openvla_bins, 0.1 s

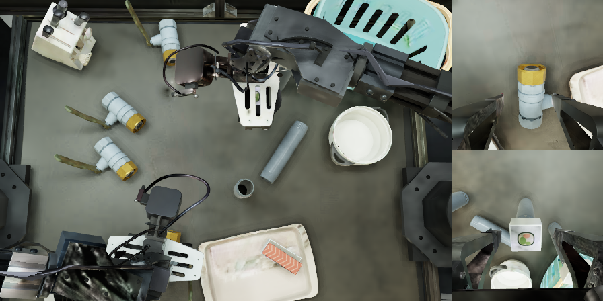R 47 -92 596, -1 14 99, 0 -99 14, 65. L -117 183 650, -2 8 100, 99 17 1, 54. Camera 734, 2 -15 -99

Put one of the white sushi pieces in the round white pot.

128 128 128 128 128 128 238 128 128 128 128 128 128 207
